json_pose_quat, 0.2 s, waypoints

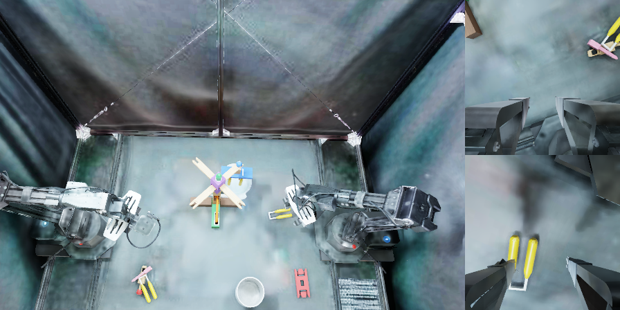R 66 -282 48, -8 4 -100, -93 -37 6, 52. L -1 272 192, 0 -14 -99, -92 39 -5, 29. Camera -253 -18 1228, 43 -3 -90, 1 -100 3
{"right": {"position": [0.066, -0.282, 0.048], "rotation": [0.006, 0.825, -0.563, -0.047], "gripper": 0.052}, "left": {"position": [-0.001, 0.272, 0.192], "rotation": [0.040, 0.548, -0.833, 0.059], "gripper": 0.029}}

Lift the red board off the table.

{"right": {"position": [0.038, -0.286, 0.050], "rotation": [0.004, 0.864, -0.494, -0.098], "gripper": 0.058}, "left": {"rotation": [0.041, 0.548, -0.833, 0.059]}}
